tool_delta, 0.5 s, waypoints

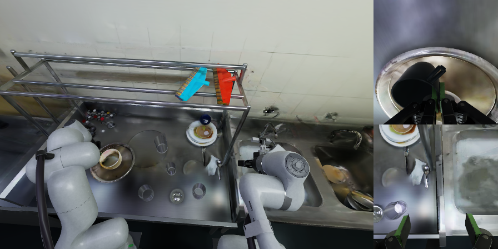R 327 698 369, 2 88 48, 100 0 -6, 88. L -656 1031 620, 10 99 -2, 29 -1 96, 5. Camera 1096, 1 74 67, 100 -2 0

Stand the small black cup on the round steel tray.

R500500500500500500501 L500505514496500499495
